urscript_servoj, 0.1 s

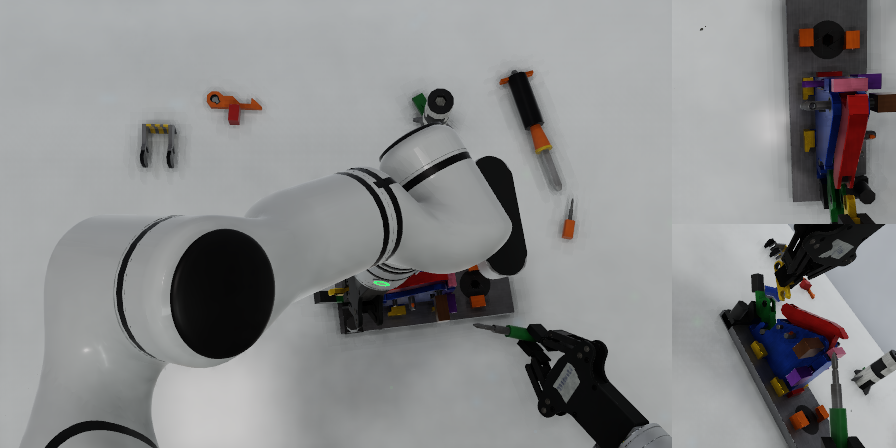R joints -30 97 -137 -91 1 -15 -34, 246 -145 75, 75 44 -50, 66 -43 61, 11. L joints -105 -108 1 -50 -119 61 202, 306 35 87, -2 16 -99, -100 -6 1, 6. Camera 168 60 929, 24 -1 -97, -6 -100 0
servoj([-0.5150, 1.6936, -2.3984, -1.5878, 0.0135, -0.2561, -0.5988]) # right
rq_move(209) # right
servoj([-1.8244, -1.8892, 0.0250, -0.8702, -2.0794, 1.0584, 3.5323]) # left
rq_move(231) # left

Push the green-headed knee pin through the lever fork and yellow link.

rq_move(255) # right
servoj([-1.8206, -1.8950, 0.0202, -0.8533, -2.0815, 1.0588, 3.5384]) # left
rq_move(255) # left
